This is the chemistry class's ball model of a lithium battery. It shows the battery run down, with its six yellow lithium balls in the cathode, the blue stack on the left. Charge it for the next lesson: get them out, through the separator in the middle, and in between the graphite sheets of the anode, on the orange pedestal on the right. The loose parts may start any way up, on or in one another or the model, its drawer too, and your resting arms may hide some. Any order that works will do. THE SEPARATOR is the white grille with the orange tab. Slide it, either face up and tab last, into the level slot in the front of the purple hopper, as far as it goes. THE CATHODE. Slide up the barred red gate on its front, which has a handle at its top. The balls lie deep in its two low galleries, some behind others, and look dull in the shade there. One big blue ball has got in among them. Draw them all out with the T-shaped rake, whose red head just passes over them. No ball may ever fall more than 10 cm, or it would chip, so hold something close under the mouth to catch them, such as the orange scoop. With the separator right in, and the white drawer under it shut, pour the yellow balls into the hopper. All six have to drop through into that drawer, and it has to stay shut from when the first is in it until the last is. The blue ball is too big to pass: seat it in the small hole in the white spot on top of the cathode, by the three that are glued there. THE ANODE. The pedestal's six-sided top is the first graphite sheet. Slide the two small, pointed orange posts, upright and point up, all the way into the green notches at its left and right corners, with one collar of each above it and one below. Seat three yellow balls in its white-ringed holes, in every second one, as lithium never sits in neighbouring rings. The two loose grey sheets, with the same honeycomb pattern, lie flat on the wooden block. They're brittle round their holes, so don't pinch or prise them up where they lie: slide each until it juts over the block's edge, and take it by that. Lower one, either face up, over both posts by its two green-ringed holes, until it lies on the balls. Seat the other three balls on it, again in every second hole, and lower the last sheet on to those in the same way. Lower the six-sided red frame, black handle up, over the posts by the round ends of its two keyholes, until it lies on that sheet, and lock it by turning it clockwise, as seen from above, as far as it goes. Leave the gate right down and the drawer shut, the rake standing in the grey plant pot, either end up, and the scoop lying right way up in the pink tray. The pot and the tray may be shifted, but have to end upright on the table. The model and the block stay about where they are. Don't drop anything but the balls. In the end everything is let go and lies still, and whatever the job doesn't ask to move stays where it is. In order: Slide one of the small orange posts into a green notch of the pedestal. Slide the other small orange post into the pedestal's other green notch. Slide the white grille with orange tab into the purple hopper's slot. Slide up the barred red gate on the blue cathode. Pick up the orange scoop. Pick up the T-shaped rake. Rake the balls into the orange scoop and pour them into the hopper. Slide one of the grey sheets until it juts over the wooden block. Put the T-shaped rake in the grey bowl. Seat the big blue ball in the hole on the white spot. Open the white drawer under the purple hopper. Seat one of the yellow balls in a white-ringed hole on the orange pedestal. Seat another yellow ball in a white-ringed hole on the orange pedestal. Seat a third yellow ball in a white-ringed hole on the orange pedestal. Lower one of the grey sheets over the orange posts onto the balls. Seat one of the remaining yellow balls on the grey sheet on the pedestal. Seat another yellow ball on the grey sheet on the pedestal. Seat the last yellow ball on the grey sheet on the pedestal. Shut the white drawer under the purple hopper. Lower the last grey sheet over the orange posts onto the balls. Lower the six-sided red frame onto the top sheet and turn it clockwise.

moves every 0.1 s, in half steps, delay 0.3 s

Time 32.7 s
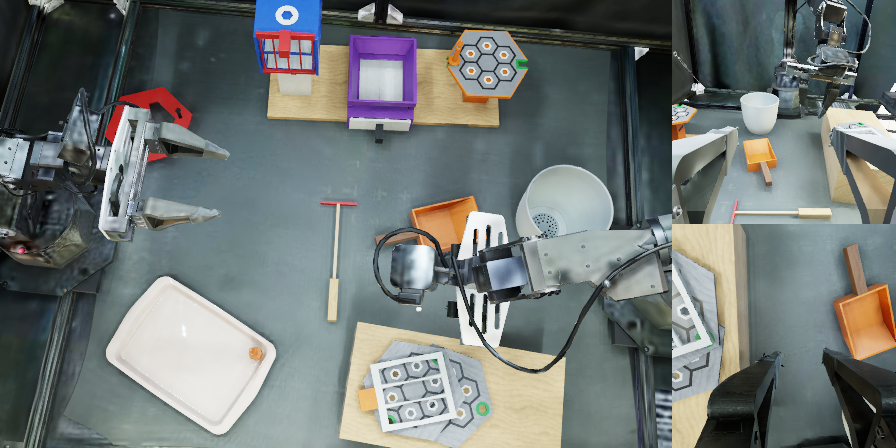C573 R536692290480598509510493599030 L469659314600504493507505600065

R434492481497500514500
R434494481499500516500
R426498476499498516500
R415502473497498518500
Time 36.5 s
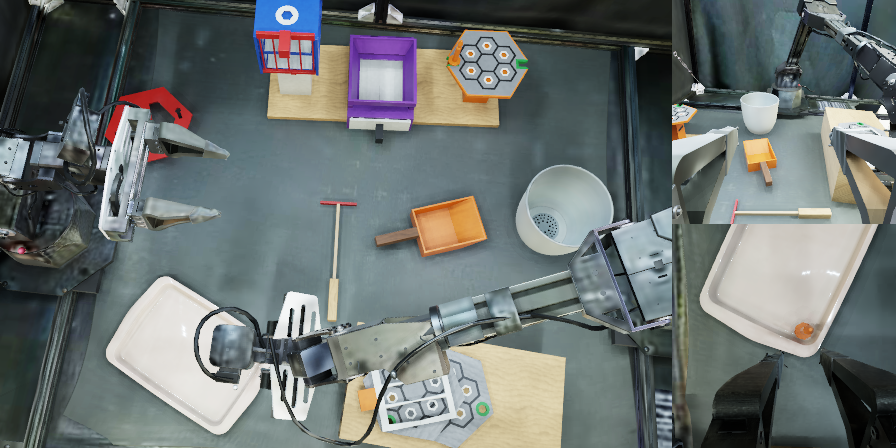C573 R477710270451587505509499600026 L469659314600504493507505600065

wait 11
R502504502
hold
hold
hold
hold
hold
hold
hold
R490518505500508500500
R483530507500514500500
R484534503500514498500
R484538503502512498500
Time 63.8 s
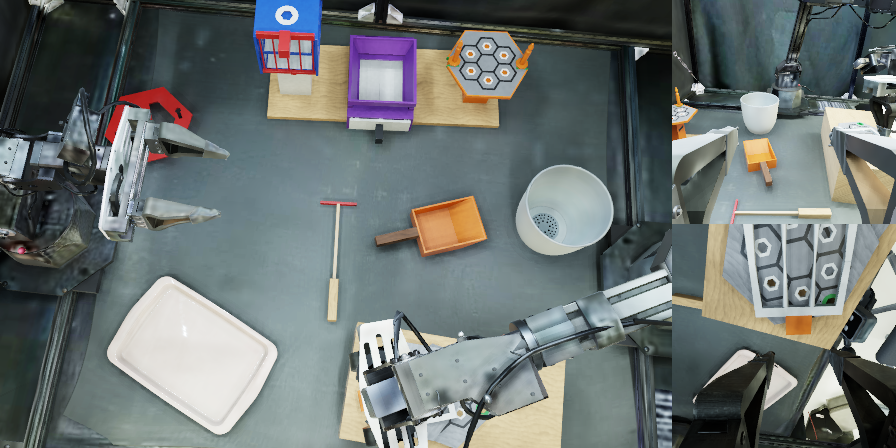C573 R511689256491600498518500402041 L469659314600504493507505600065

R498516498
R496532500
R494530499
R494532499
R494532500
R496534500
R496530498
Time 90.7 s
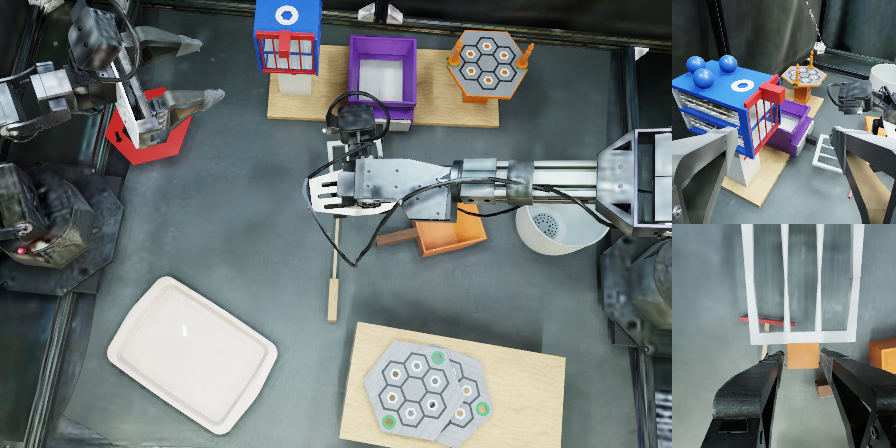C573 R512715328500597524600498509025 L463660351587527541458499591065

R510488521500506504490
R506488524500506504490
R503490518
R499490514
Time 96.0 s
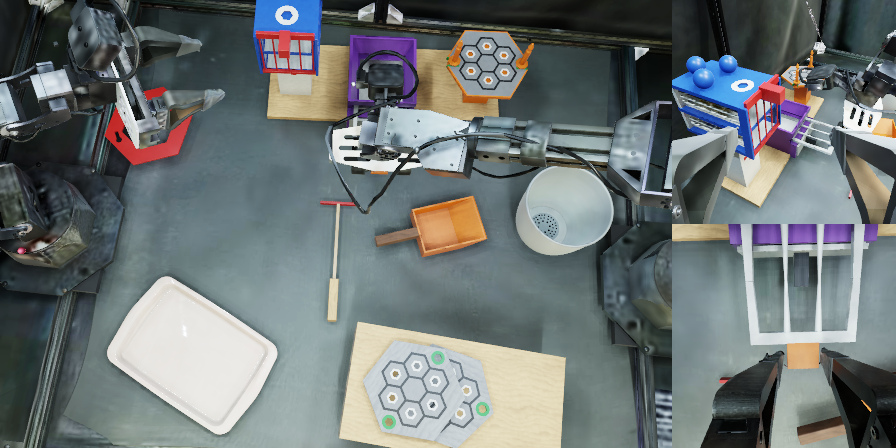C573 R518716343501597524600499497026 L463660351587527541458499591065

R499500492
R499500492
R499500492
R500498494
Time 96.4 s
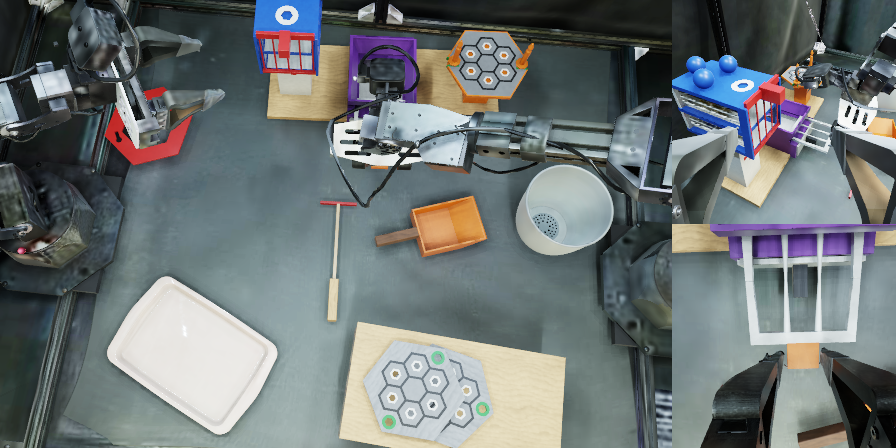C573 R519716345501597524600500497026 L463660351587527541458499591065

R500500494
R500500496
hold
hold
hold
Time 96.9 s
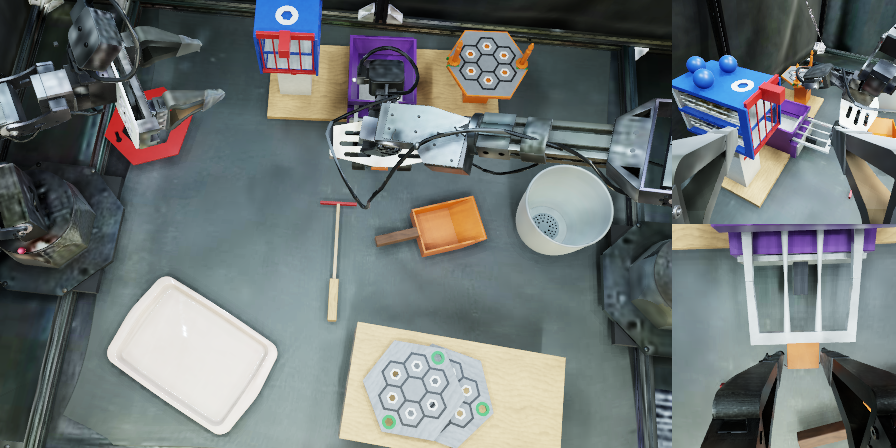C573 R519716345501597524600500497026 L463660351587527541458499591065

R501500508498502500490
R501500518
R500498530
R502502544
R502500552
R502500552
R504500552
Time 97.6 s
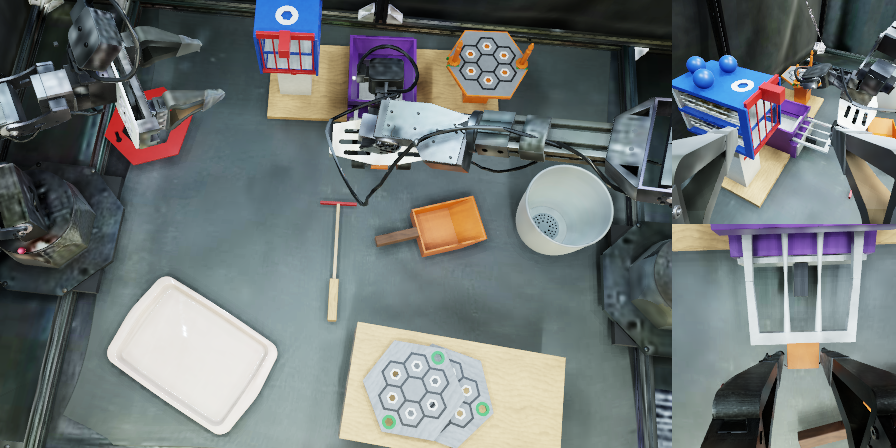C573 R519716346501597523600499497026 L463660351587527541458499591065

R502500550
R501500538
R501498532
R502500530
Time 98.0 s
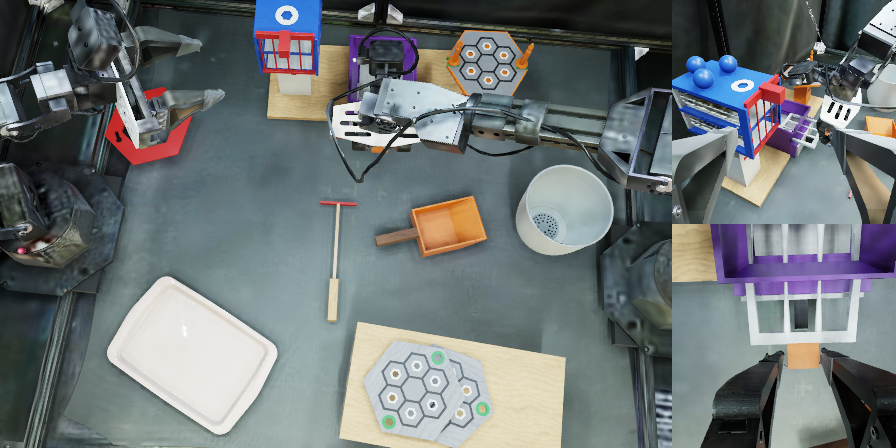C573 R519716353501597523600499497026 L463660351587527541458499591065

R503500532
R503502532
R500502530
R500500530
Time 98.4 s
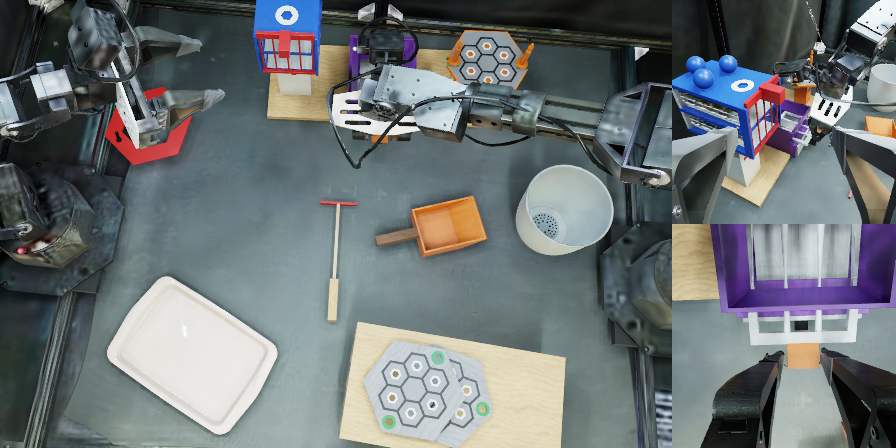C573 R519716357501597523600499497026 L463660351587527541458499591065

R503500532
R502502524
R501502518
R501500514
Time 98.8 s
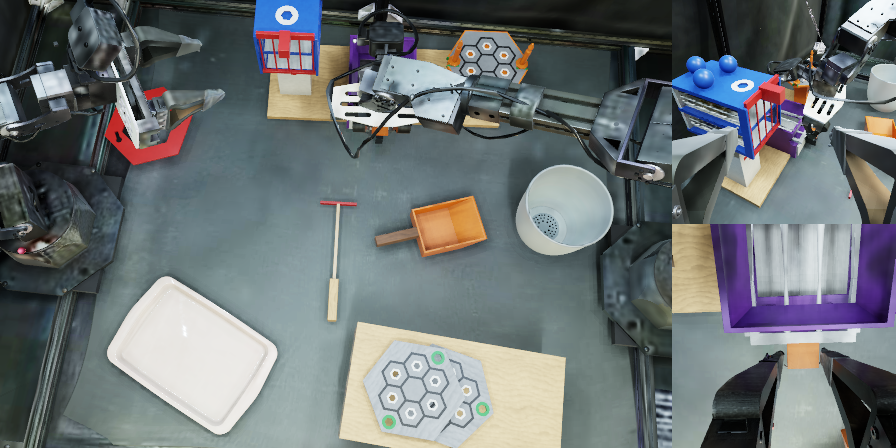C573 R519716360502597523600499497026 L463660351587527541458499591065

R501500514
R501500514
R499500512
R501500510
R501500508
R500502504
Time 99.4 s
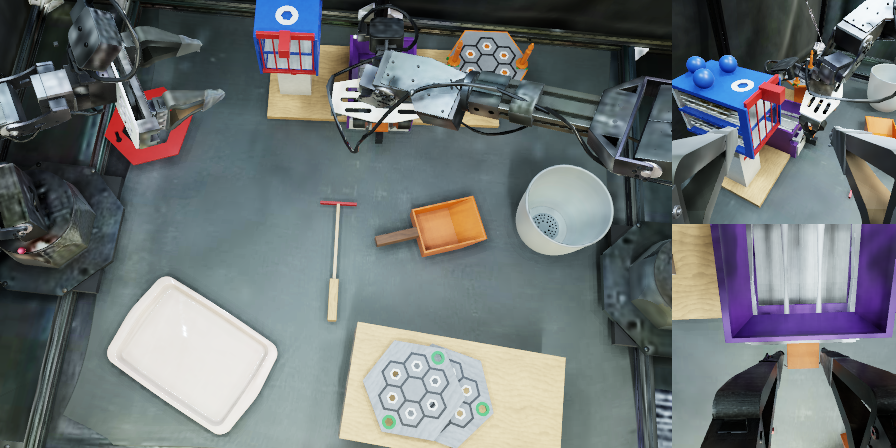C573 R519716361501597523600499497026 L463660351587527541458499591065

hold
hold
hold
hold
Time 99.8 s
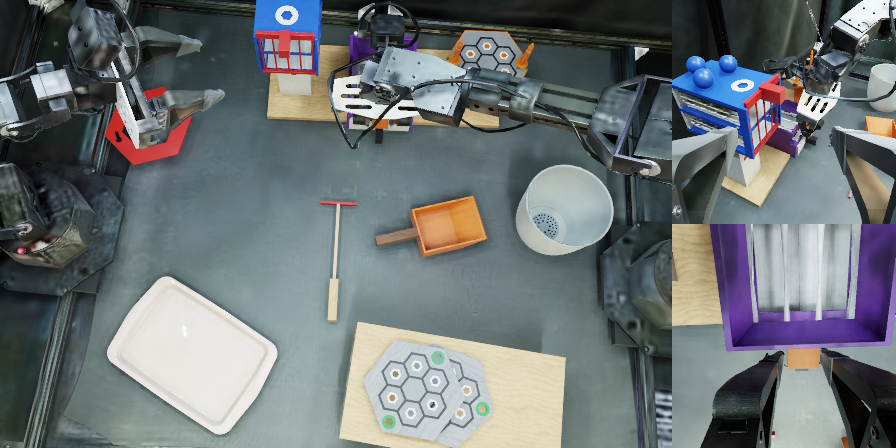C573 R519716362501597523600500496026 L463660351587527541458499591065

R502500500
R500500500502500502516
R500500498502500500516
R502500498500500500511
R506502496
R506500498
R504500496
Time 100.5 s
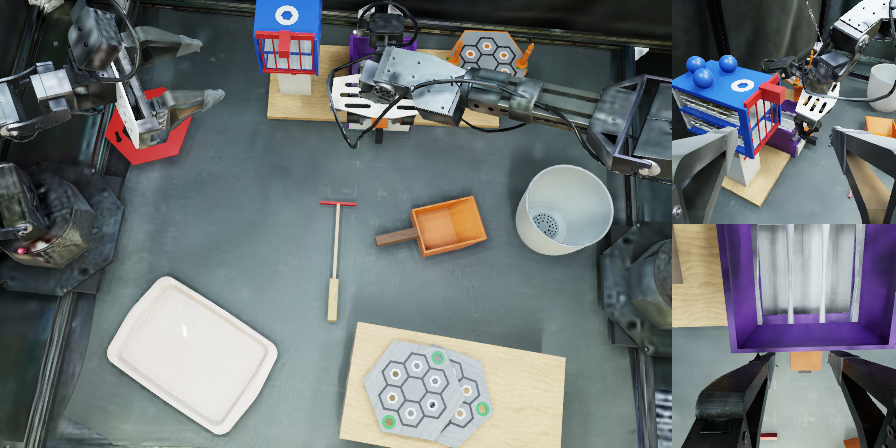C573 R518716363500597524600501497039 L463660351587527541458499591065

R504500498
hold
hold
hold
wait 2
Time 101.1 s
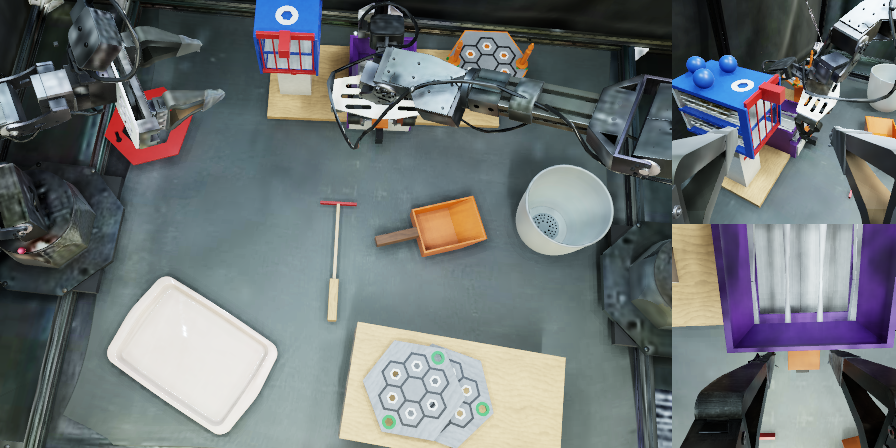C573 R519716363501597523600500496040 L463660351587527541458499591065

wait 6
R499494488
R498490476
R497492466510498499500
R495496464518498499500
R495500468528494498500
R496504474532494497500
R496504478534494497500
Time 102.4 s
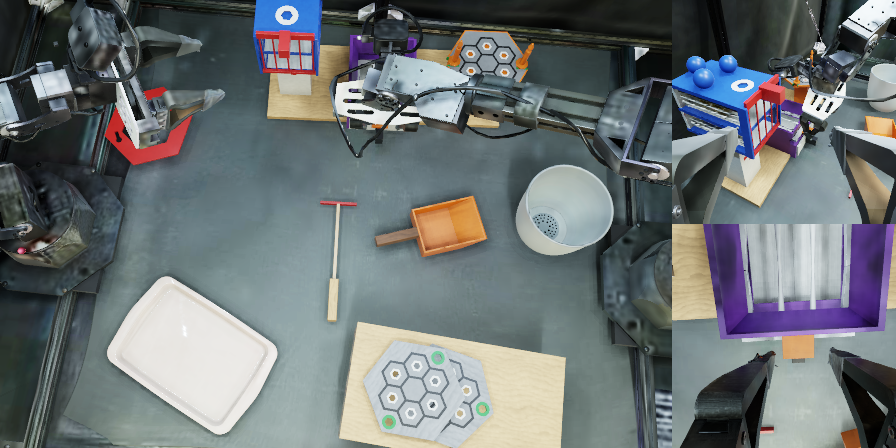C573 R520715359502596528600500494040 L463660351587527541458499591065

R497506482534494497500
R497504488522494498500
R498500494510496499500
hold
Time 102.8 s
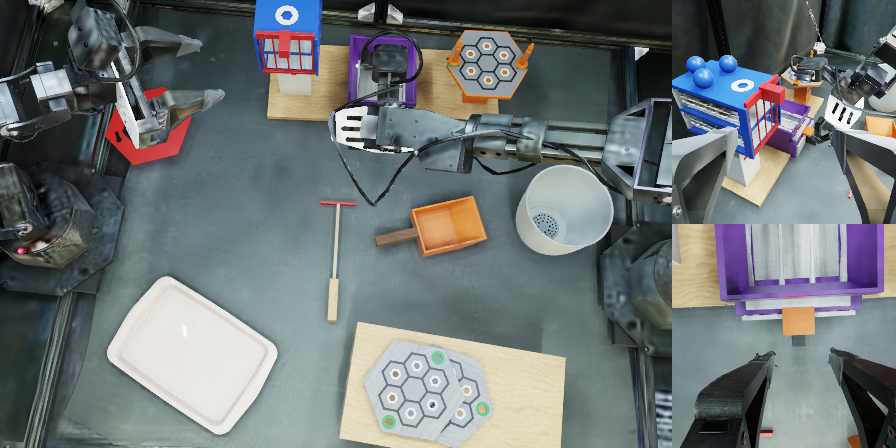C573 R519716355502589545600500495040 L463660351587527541458499591065

hold
hold
hold
R500502500502498498461
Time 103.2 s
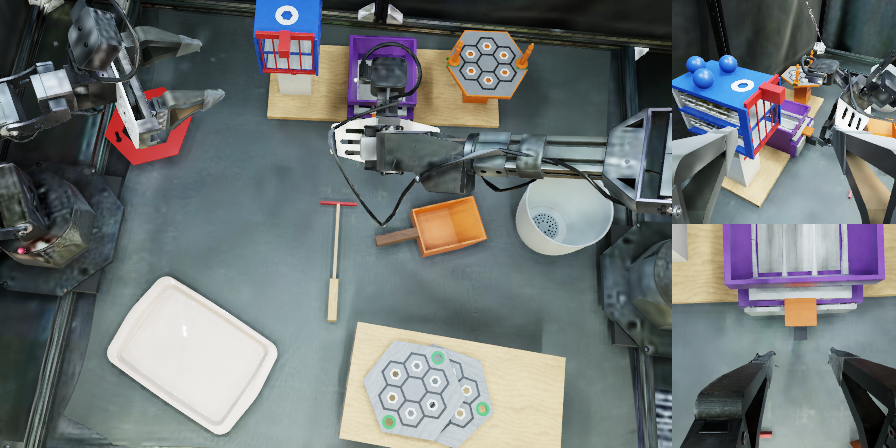C573 R519716354501587549600500497040 L463660351587527541458499591065

R500502500500500498461
R500502500500500498475
R498502498500500500495
hold
hold
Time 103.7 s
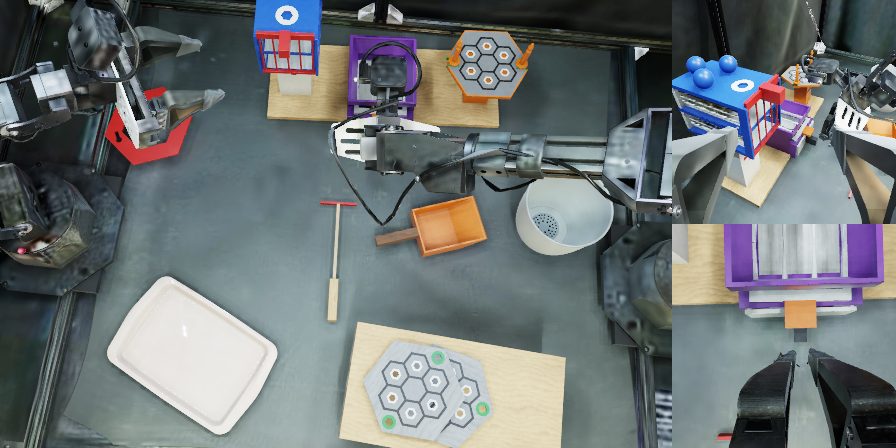C573 R519715354501587550600500497003 L463660351587527541458499591065

hold
R499506506
R499510516
R499510514
R503508512
R501504510
R501504508
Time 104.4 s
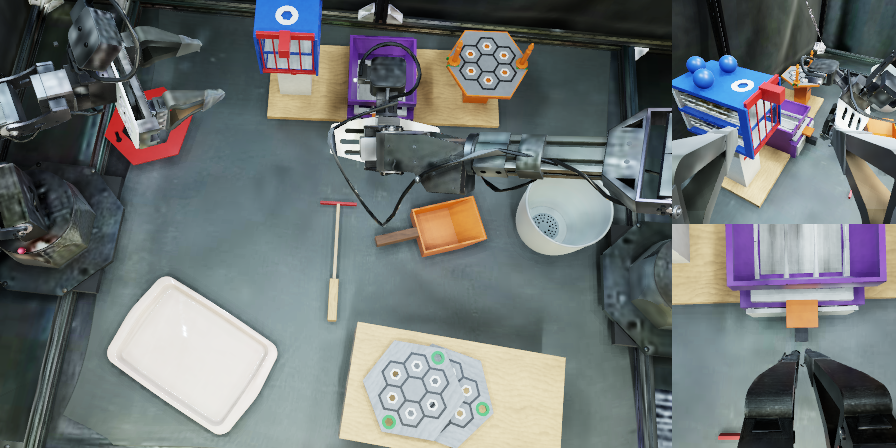C573 R519716354501587549600501497000 L463660351587527541458499591065

R501506508
R501506508
R501504512
R499500518
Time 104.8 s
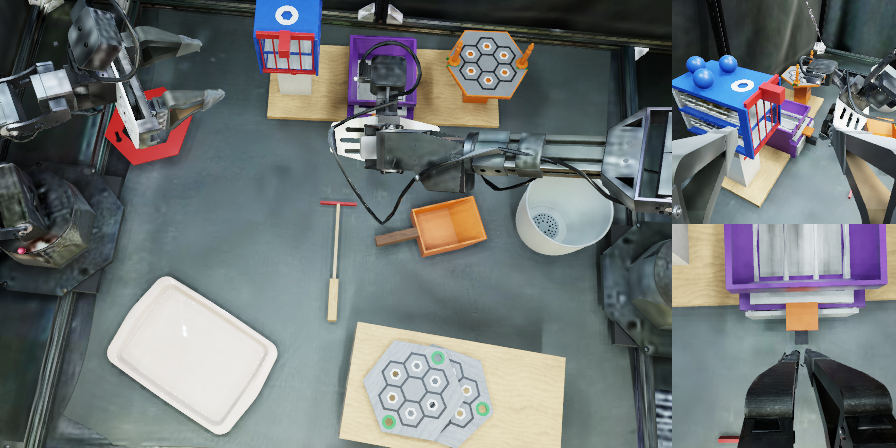C573 R519716355501587549600501497000 L463660351587527541458499591065

R502500522
R502502522
R500500520
R499500518
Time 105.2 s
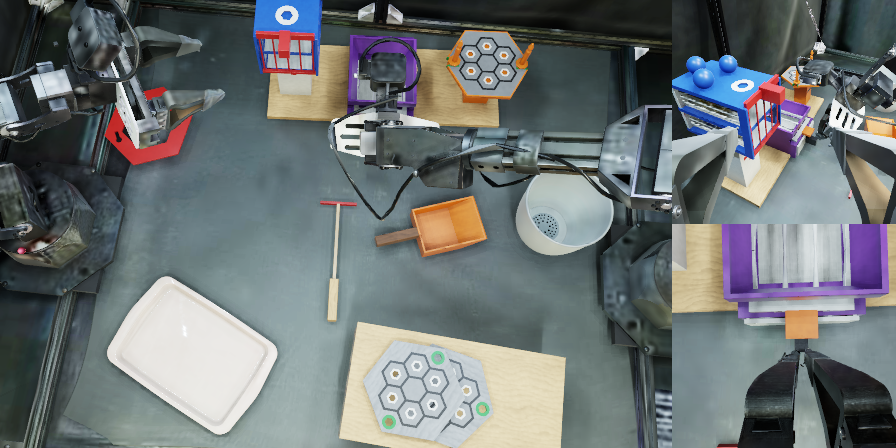C573 R519716357501587550600500497000 L463660351587527541458499591065

R499500512
R499500514
R499502514
R499500510
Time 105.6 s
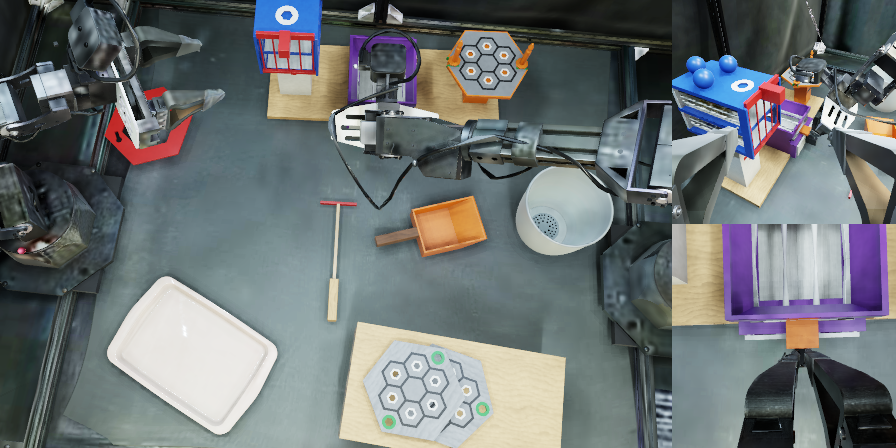C573 R519716360501587550600500497000 L463660351587527541458499591065

R501500508
hold
hold
hold
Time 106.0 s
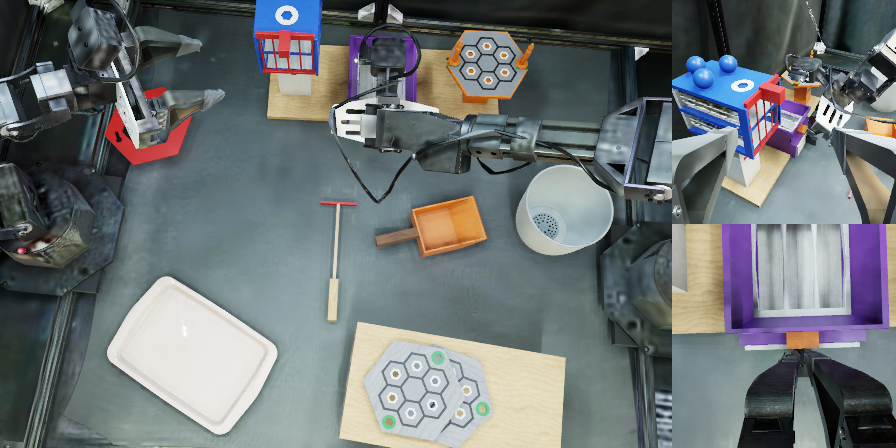C573 R519716362501587550600500497000 L463660351587527541458499591065

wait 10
R499486484 L508500501489496507500
R499474464 L516502505477492514500
R497466444496508502514 L525498508472488520494
R494462428495518506507 L527494508470484523494
R490468423489528511507 L527494508470480525493
R488474429487534515500 L527494508472478526500
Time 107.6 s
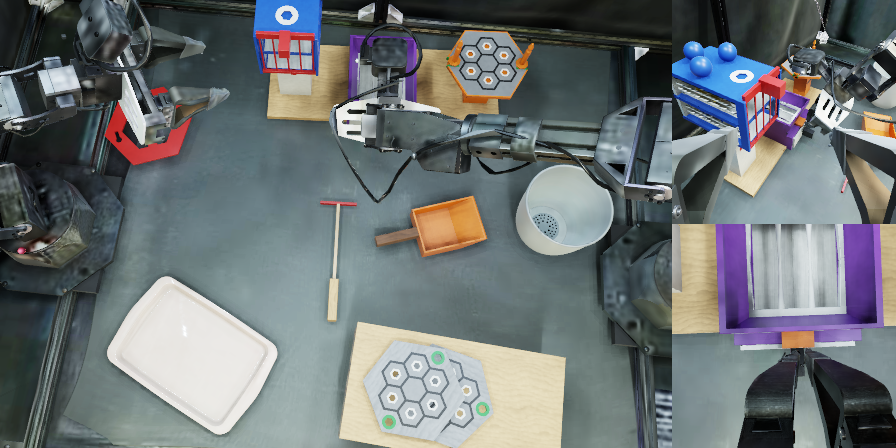C573 R520716361503587549600499495001 L465661352584536541454506589064

R491476435487538515509 L525492510476476524495
R493478438487538515507 L527492510478474524500
R491478435485538515510 L525492512482470522500
R491478435485538515507 L523492510484466521500
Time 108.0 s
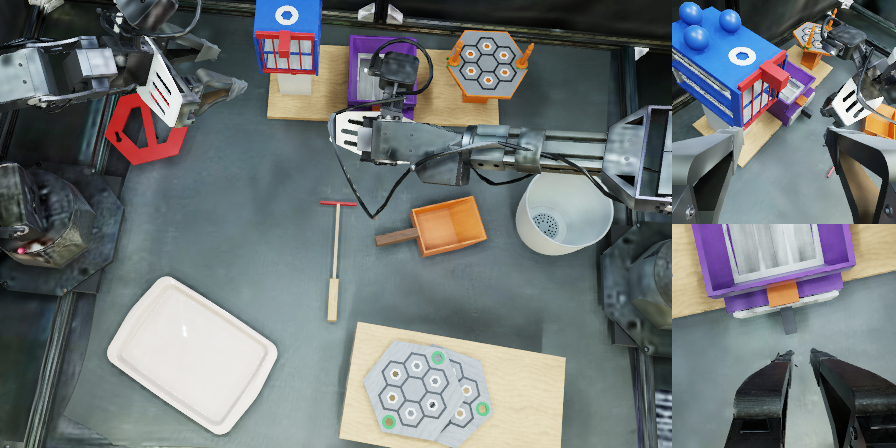C573 R520713351508590543597503476011 L469662353572556541442515580056

R491478435485538515510 L523492510488464521494
R493480434485538515507 L523492510490462521494
R490478433487538515510 L521490510494460519500
R492478430485538515506 L521488512497460516500
